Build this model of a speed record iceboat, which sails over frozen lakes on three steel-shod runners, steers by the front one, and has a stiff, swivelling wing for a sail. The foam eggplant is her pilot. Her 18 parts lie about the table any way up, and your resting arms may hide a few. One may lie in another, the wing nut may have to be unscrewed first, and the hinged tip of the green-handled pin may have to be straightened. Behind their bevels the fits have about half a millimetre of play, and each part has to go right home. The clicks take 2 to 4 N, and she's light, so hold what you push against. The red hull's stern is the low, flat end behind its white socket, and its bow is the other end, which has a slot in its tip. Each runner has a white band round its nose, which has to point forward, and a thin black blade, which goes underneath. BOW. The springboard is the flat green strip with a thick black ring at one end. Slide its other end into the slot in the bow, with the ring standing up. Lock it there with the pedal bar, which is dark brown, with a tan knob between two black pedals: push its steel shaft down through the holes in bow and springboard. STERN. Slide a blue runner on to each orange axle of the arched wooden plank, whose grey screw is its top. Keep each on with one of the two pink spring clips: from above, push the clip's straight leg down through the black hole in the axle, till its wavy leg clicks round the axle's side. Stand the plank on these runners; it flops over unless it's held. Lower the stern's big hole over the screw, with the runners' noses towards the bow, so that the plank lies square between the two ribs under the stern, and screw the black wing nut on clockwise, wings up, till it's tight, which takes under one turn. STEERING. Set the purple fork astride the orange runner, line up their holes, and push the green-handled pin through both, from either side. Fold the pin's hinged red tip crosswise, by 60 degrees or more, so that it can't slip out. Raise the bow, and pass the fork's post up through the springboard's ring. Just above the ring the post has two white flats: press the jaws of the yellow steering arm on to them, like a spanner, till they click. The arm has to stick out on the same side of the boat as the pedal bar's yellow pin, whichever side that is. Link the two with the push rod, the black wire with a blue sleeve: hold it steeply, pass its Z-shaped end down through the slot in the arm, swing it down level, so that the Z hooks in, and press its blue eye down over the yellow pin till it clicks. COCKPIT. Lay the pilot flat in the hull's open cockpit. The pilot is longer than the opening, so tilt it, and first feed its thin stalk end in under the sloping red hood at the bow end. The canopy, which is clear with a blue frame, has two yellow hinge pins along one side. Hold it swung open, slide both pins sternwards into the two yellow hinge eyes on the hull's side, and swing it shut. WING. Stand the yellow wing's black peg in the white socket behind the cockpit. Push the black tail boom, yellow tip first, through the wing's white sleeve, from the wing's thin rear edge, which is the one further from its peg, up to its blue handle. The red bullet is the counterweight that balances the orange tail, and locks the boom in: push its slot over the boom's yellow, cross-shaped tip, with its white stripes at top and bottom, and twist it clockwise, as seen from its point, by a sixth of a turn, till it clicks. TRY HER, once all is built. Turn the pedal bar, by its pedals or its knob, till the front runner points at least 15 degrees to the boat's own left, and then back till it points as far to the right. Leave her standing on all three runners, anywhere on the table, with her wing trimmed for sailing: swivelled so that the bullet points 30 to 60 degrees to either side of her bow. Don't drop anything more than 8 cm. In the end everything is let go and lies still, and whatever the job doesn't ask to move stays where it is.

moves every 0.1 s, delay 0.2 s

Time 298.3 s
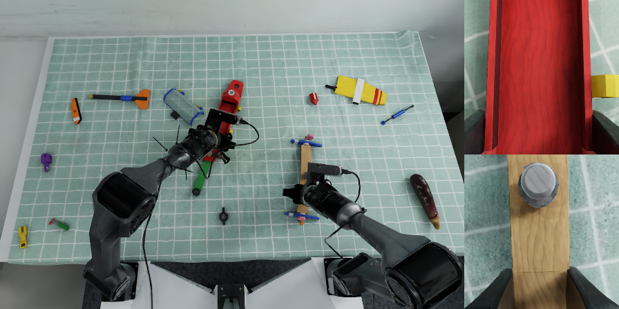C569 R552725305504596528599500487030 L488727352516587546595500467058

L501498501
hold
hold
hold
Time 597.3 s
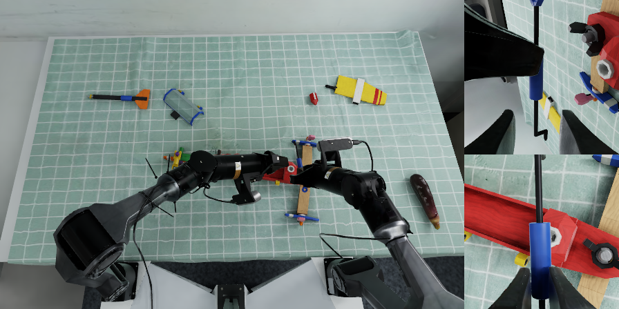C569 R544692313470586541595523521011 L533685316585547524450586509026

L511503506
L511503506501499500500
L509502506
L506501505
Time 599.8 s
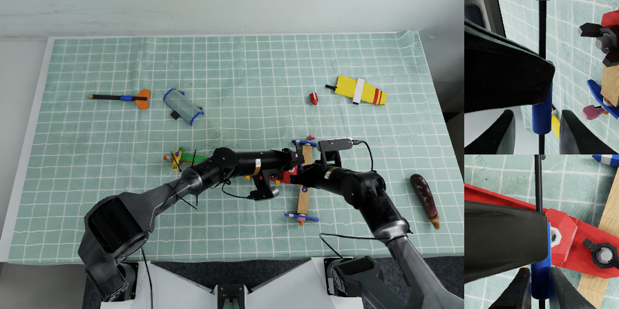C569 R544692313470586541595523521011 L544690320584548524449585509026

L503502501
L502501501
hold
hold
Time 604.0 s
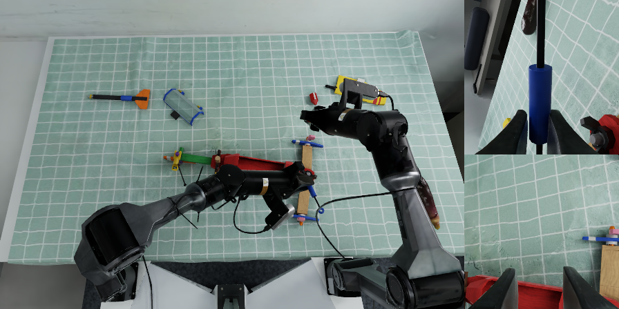C569 R546665339473582550594534495027 L549688303588546513462585463011

R476488530497511511500 L497496481484496495490
R472490528497510512500 L496496482483496495490
R471492525497510512500 L495496484484496495490
R468494521496509512500 L494497486484496495490
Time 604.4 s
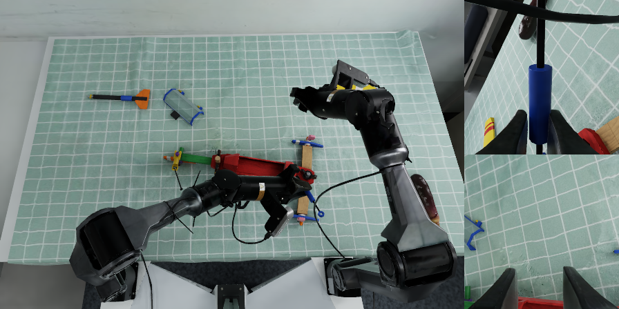C569 R540662348470581551589543484027 L547688299589545511466579449011

R464495520495509513500 L493497486484496495490
R464497518495508513500 L493497487484495495490
R461499513494507513500 L492498489485495495490
R459500510494507513500 L491498491485494495490
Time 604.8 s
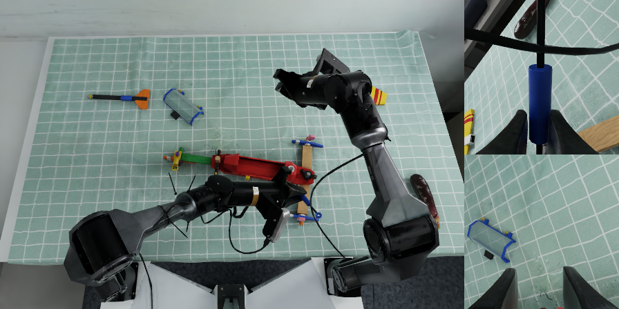C569 R529662356465579550581553473027 L544689296589544510473570434011

R458500509494507514500 L491498492485494495490
R457501506493507513500 L489498494485493495490
R456501504493506513500 L488498496486493494490
R455501503493506513500 L487499497486492494490
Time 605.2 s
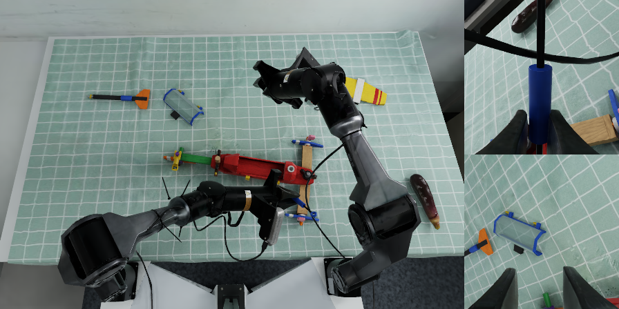C569 R514665360458578546569560460027 L539691294589543511482558420011

R469499502496504510500 L492497498490495495490
R469499499496504509500 L490497501491494495490
R465500496495504510500 L487498502490493495490
R460501495493504511500 L484499503489491495490
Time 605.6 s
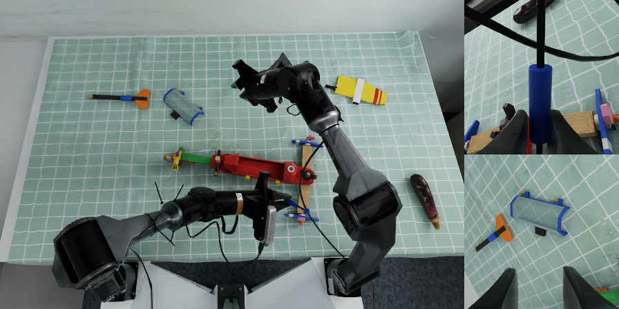C569 R502668359453578541561563452027 L536693293590542513490548413011

R469499495495503509500 L490498502492494495490
R470500492495503508500 L488498504492493495490
R467500489494503508500 L484499506492492495490
R462502487493503509500 L480500508491490494490
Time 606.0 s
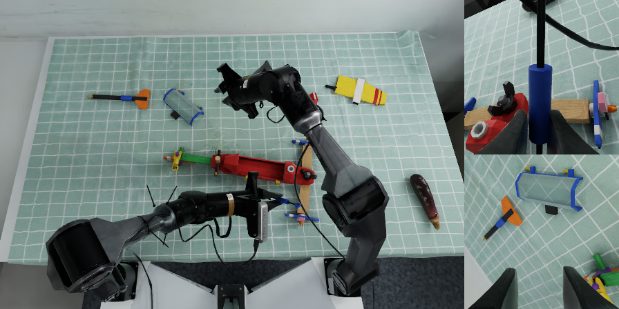C569 R490671356447577536554563444027 L530695294589542518500538408011

R471500490495502507500 L486498506493492495490
R472500486494501507500 L484498508494491495490
R470501482494501507500 L480499510495490495490
R467502478492501508500 L474502513494488495490
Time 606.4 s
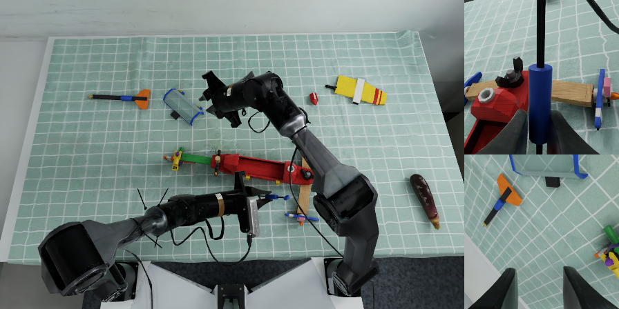C569 R480674351443577530549561437027 L523697297588542524512529405011

R474501483494501506500 L482499510496492495490
R478504478494500505500 L479499511498491496490
R480507472493499504500 L474499514499489496490
R478507467492499504500 L467501517499487496490
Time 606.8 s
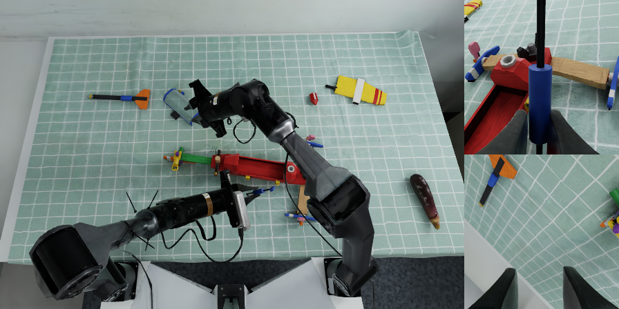C569 R472676345439575525545559433027 L516699300585542531523523405011

R484499475495499504500 L477499513500490496490
R489494478497499504500 L477498514502491497490
R494493480498498503500 L472498516504490497490
R496494479498498503500 L465499519504488498490
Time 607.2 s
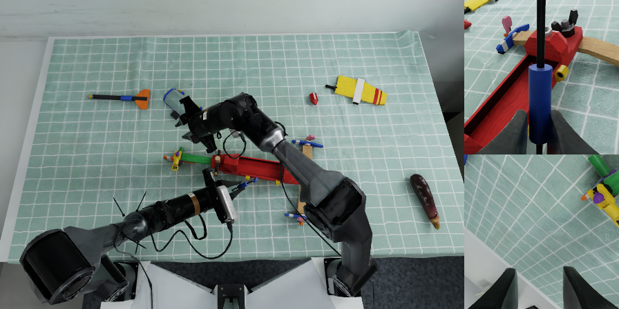C569 R466681335438576517546553428027 L505701305580542542537519409011

R497493484499499503500 L474498515504491498490
R497491490 L474496515506492499490
R498490496 L470495517508491501490
R499490498 L464495519510490502490
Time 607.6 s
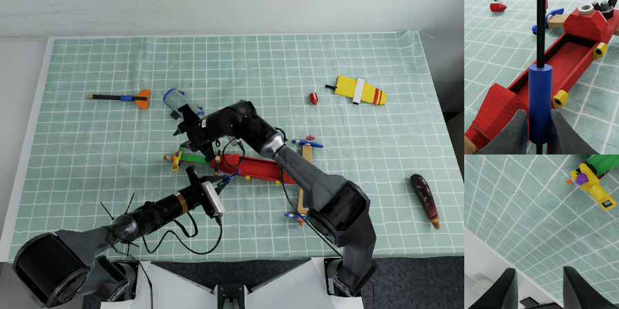C569 R465682331437576513546551427027 L495703310575542552547521414011

R500490499 L474495514508493501490
R500490499 L474493514510494502490
R500492499 L471492516512494504490
R500495500 L468491517513493505490
